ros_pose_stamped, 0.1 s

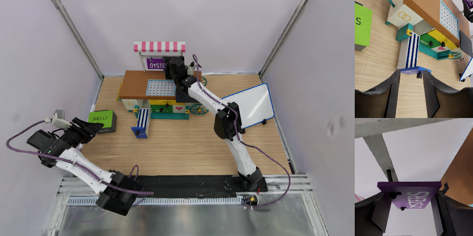R 588 86 256, 94 23 -26, -27 2 -96, 60. L 212 374 246, 92 -22 -34, 7 -74 67, 34. Camera -116 13 863, 51 2 -86, -1 -100 -2
right_pose: {position: {x: 0.5879, y: 0.0856, z: 0.2560}, orientation: {x: -0.602, y: 0.517, z: -0.356, w: 0.493}}
right_gripper: {position: 0.0597}
left_pose: {position: {x: 0.2123, y: 0.3737, z: 0.2456}, orientation: {x: 0.786, y: 0.225, z: 0.503, w: 0.281}}
left_gripper: {position: 0.0341}

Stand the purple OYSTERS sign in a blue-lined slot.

right_pose: {position: {x: 0.5731, y: 0.0896, z: 0.2516}, orientation: {x: -0.617, y: 0.521, z: -0.346, w: 0.477}}
right_gripper: {position: 0.0190}
left_pose: {position: {x: 0.2123, y: 0.3736, z: 0.2455}, orientation: {x: 0.786, y: 0.225, z: 0.503, w: 0.281}}
left_gripper: {position: 0.0335}
